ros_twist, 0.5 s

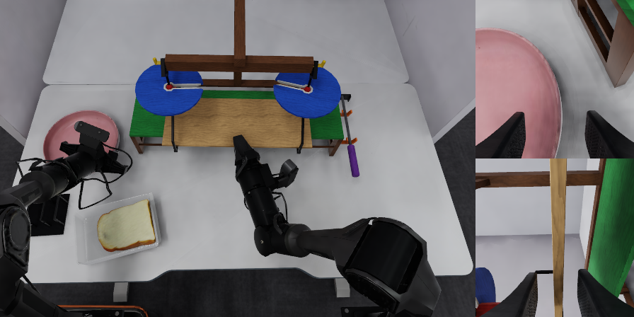R 381 -14 192, 96 29 -1, 0 -1 -100, 30. L 430 333 71, 66 -7 -75, -33 -92 -20, 42. Camera 13 6 849, 45 -2 -89, -1 -100 2

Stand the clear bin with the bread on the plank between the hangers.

right_twist: {linear: {x: -0.109, y: 0.003, z: -0.006}, angular: {x: -0.21, y: 0.08, z: 0.14}}
right_gripper: {position: 0.030}
left_twist: {linear: {x: 0.000, y: 0.000, z: 0.000}, angular: {x: 0.00, y: 0.00, z: 0.00}}
left_gripper: {position: 0.042}
